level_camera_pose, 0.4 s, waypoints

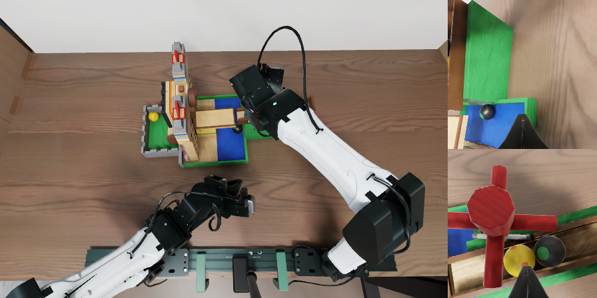R 112 605 357, 21 76 61, 97 -10 -21, 0. L 26 664 147, 65 51 56, 12 67 -73, 0. Camera 806, -2 94 34, 100 2 0
R528651339521576561597490479000 L507666287565551556512567427000

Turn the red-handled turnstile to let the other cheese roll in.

R519653343521577561597490480000 L507666287565551556512567426000
